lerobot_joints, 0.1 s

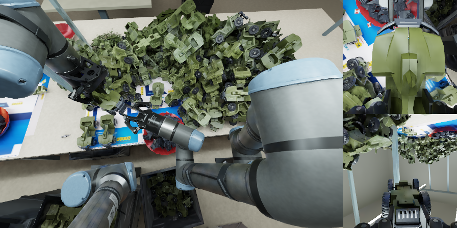R joints -4 -110 -139 68 67 181, 277 168 306, 46 89 -1, -89 46 3, 37. L joints -82 -67 -108 -98 90 -235, 326 260 332, -4 -1 -100, -89 46 3, 46. Camera 70 2 759, 37 -4 -93, -6 -100 2
{"right_j1.pos": -4.3, "right_j2.pos": -109.6, "right_j3.pos": -138.7, "right_j4.pos": 67.7, "right_j5.pos": 66.9, "right_j6.pos": 181.4, "right_grip.pos": 43, "left_j1.pos": -81.9, "left_j2.pos": -66.5, "left_j3.pos": -107.8, "left_j4.pos": -97.9, "left_j5.pos": 89.8, "left_j6.pos": -234.5, "left_grip.pos": 52}

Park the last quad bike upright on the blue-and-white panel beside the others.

{"right_j1.pos": -4.3, "right_j2.pos": -109.6, "right_j3.pos": -138.7, "right_j4.pos": 67.7, "right_j5.pos": 66.9, "right_j6.pos": 181.4, "right_grip.pos": 0, "left_j1.pos": -81.9, "left_j2.pos": -66.4, "left_j3.pos": -108.0, "left_j4.pos": -97.9, "left_j5.pos": 89.8, "left_j6.pos": -234.5, "left_grip.pos": 7}
